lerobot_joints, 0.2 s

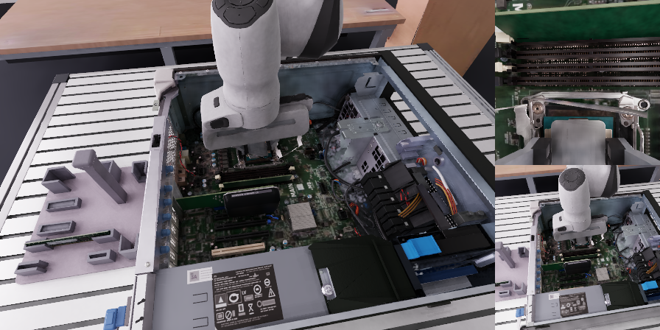R joints 10 17 17 -164 6 176 30, 282 161 42, -10 5 -99, 58 -81 -10, 39. Camera 576 294 434, -51 -27 -82, -47 88 0
{"j1.pos": 10.1, "j2.pos": 17.0, "j3.pos": 16.9, "j4.pos": -163.5, "j5.pos": 5.9, "j6.pos": 175.9, "j7.pos": 29.8, "grip.pos": 50}

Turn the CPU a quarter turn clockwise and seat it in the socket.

{"j1.pos": 12.7, "j2.pos": 17.3, "j3.pos": 14.2, "j4.pos": -162.7, "j5.pos": 5.2, "j6.pos": 175.6, "j7.pos": 30.9, "grip.pos": 46}
